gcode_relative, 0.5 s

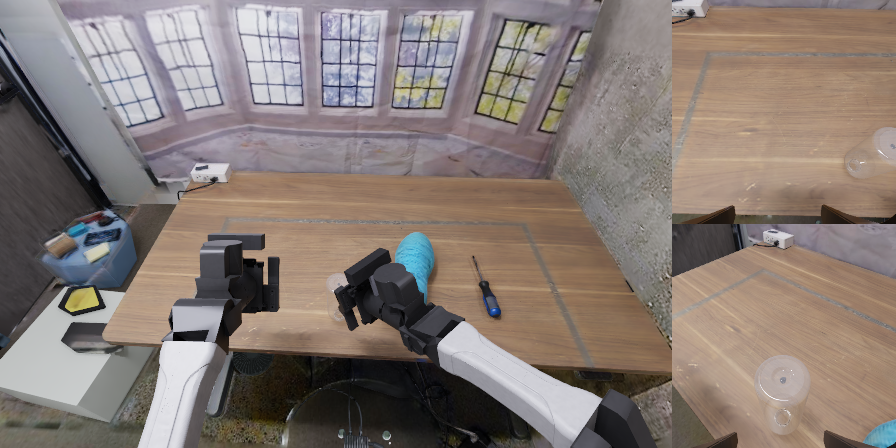R 349 49 175, 66 57 -49, 65 -76 0, 74. L 311 254 248, 76 1 -65, 1 -100 0, 74. Camera -46 61 842, 69 5 -72, 5 -100 -2

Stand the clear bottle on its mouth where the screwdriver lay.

T1 G91 G1 X-8.1 Y-5.9 Z7.0 A-0.1 B-0.2 C-0.5 S74.0
T2 G91 G1 X0.0 Y0.0 Z0.0 A0.0 B0.0 C0.0 S73.2
